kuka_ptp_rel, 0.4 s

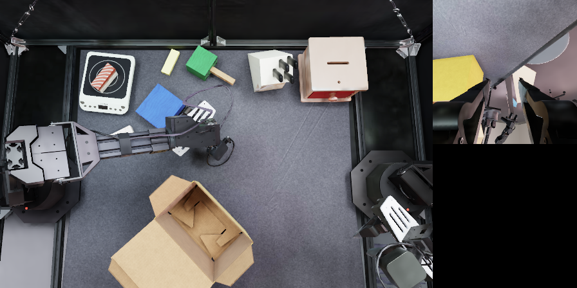R joints 41 -53 44 -5 69 6, -116 -305 234, -29 40 -87, -82 -57 0, 33. L joints 13 34 -6 23 85 43, 182 105 31, 30 44 -85, 81 -59 -2, 24. Camera -3 -1 857, 14 0 -99, 0 -100 0

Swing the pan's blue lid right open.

R: PTP_REL {A1 0.21, A2 -0.09, A3 0.09, A4 -0.11, A5 0.02, A6 0.23}
R: GRIP(33.7)
L: PTP_REL {A1 -1.79, A2 3.57, A3 -6.26, A4 -1.10, A5 3.70, A6 -1.41}
L: GRIP(0.0)
